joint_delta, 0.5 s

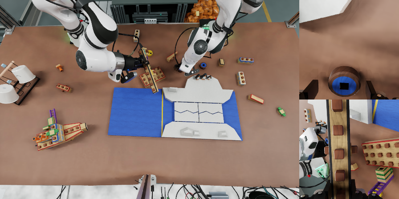R joints 11 16 30 -113 51 123 -7, 378 -8 252, -38 64 -67, 9 -69 -72, 32. L joints -41 11 -3 -150 -25 151 -39, 261 243 19, -25 -7 -97, 32 -95 -1, 77. Camera 826 30 936, -33 -2 -94, 0 100 -2

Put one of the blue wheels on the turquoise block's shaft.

R501500499500500500500468 L506507497507500498504501
